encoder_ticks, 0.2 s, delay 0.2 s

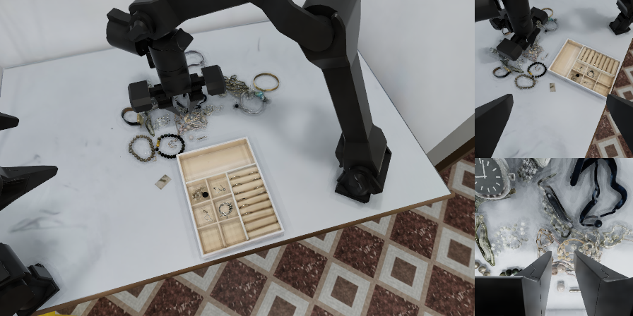R joints -1 120 91 -61 0 49, 270 -25 37, 0 -1 -100, -4 -100 1, 20. L joints 2 41 70 -75 3 2, 81 157 283, 30 -62 -73, -89 -45 1, 86. Camera -145 -10 555, 45 -15 -88, -32 -95 0
2039,3413,3082,1350,2050,2604,20,2074,2518,2841,1193,2077,2072,86

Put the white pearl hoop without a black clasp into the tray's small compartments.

2040,3427,3052,1395,2052,2602,20,2074,2518,2841,1193,2077,2072,86
